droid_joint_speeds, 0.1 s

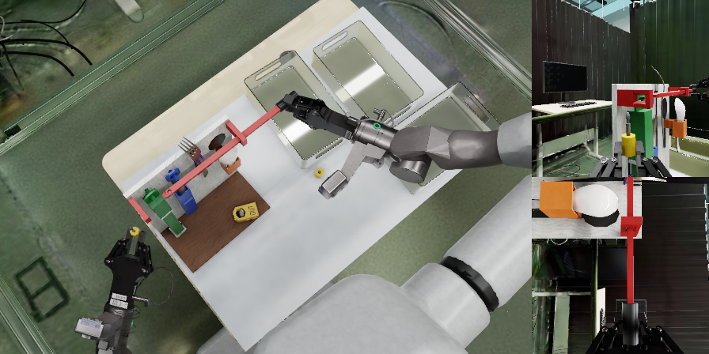R joints 3 89 -56 -114 -23 11 -46, 418 -282 301, 91 42 -1, 1 0 100, 18. L joints 2 31 30 -78 -44 -44 -43, 414 99 243, 55 -76 35, -81 -58 1, 15. Camera 109 34 1206, 23 -20 -95, -64 -77 0

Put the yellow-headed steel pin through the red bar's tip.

[0.01, -0.06, 0.01, -0.06, -0.05, 0.10, 0.07, 1.00, 0.00, 0.00, 0.00, 0.00, 0.00, 0.00, 0.00, 1.00]
